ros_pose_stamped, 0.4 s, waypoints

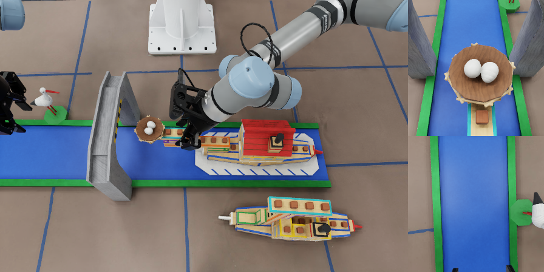R 510 -395 216, -1 1 -100, -100 7 1, 57. L 530 -22 131, -5 -48 -87, -100 9 0, 58. Camera 845 -9 791, -42 7 -91, 8 100 5
right_pose: {position: {x: 0.5097, y: -0.3947, z: 0.2157}, orientation: {x: -0.680, y: 0.733, z: 0.005, w: 0.001}}
right_gripper: {position: 0.0571}
left_pose: {position: {x: 0.5297, y: -0.0218, z: 0.1311}, orientation: {x: 0.654, y: -0.714, z: 0.168, w: 0.186}}
left_gripper: {position: 0.0576}

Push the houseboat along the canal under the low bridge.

right_gripper: {position: 0.0573}
left_pose: {position: {x: 0.5358, y: 0.0362, z: 0.2547}, orientation: {x: 0.654, y: -0.711, z: 0.175, w: 0.193}}
left_gripper: {position: 0.0580}
